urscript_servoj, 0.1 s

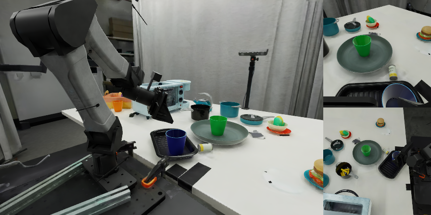R joints 30 65 29 -13 55 45, 275 16 127, 73 -53 -43, -60 -80 -3, 73. Camera -155 -383 327, 68 69 -26, 70 -71 -3
servoj([0.5175, 1.1363, 0.5028, -0.2245, 0.9674, 0.7932])
rq_move(2)

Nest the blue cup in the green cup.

servoj([0.6124, 1.2413, 0.6019, -0.6892, 1.1185, 1.3120])
rq_move(3)
